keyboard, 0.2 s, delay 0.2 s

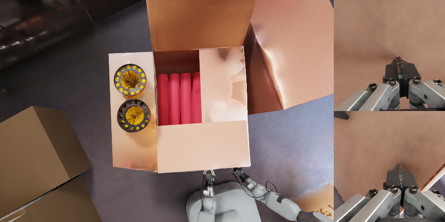R 445 1396 -246, -59 37 71, 64 -31 70, 0. L 316 1391 -257, 11 36 93, 92 -39 4, 0. Camera 1794, 0 100 8, 100 0 0

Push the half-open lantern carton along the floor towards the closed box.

R> d1 r1 w2 L> d2 r3 w3 k1 e1
